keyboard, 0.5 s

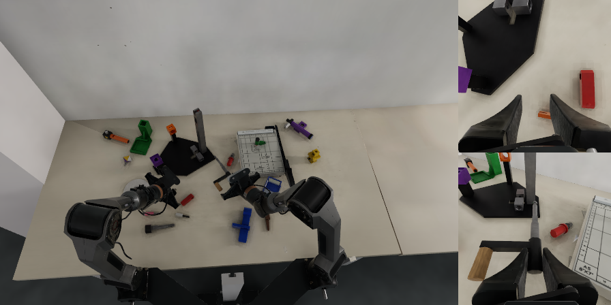R 11 953 476, -48 51 71, 83 1 56, 17. L -226 967 440, 17 83 53, 70 28 -66, 33. Camera 992, 0 85 53, 100 0 0

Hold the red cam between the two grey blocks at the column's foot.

R> x17 L> d21 f8 s33 k6 e2 l7
